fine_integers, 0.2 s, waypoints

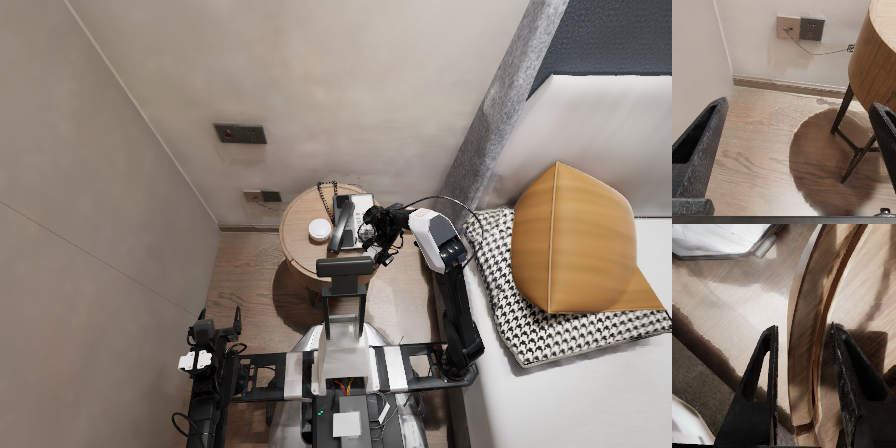R 289 -108 142, -26 30 -92, 72 69 2, 31. L 131 342 247, 97 5 -25, 5 -100 0, 89. Camera -99 28 1119, 50 -3 -87, -6 -100 0
28935,-10823,14210,-10819,-25370,-2548,3115,13126,34225,24679,-24574,-604,-19030,8896

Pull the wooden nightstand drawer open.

28947,-11183,14113,-10991,-25384,-2357,0,13721,34612,26473,-24686,-1012,-18652,6812
